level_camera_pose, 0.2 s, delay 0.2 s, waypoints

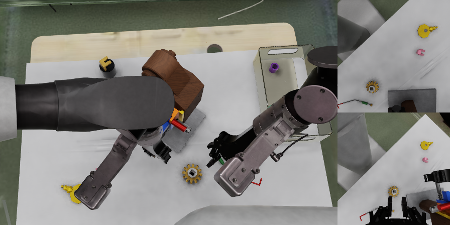R 93 689 127, -49 84 -26, -69 -18 70, 17. L -38 748 174, 1 100 -1, -81 1 59, 17. Camera 964, 0 95 32, 100 0 0
R523672282451584474431482570017 L491687294501600499419501559017

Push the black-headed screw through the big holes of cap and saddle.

R523672282451583473431482570017 L491687295500600499419500558000
